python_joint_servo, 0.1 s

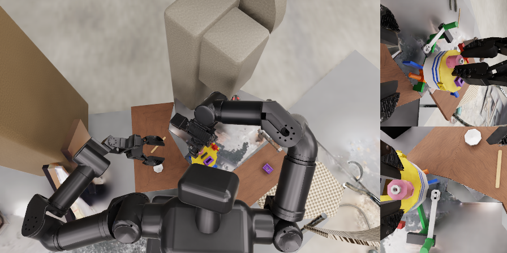R joints 52 -174 -60 -101 -161 57 -34, 297 22 200, -2 -2 -100, 85 -53 -1, 31. L joints 44 68 31 -135 36 17 -58, 278 182 182, 7 -82 -57, -100 -9 0, 54. Camera 20 58 1302, 32 1 -95, 6 -100 1
right.servo_j([0.911, -3.040, -1.048, -1.757, -2.808, 0.994, -0.589])
right.gripper.move(0.031)
left.servo_j([0.767, 1.182, 0.543, -2.355, 0.632, 0.292, -1.014])
left.gripper.move(0.054)

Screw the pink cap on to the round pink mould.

right.servo_j([0.907, -3.036, -1.035, -1.765, -2.833, 0.974, -0.613])
right.gripper.move(0.000)
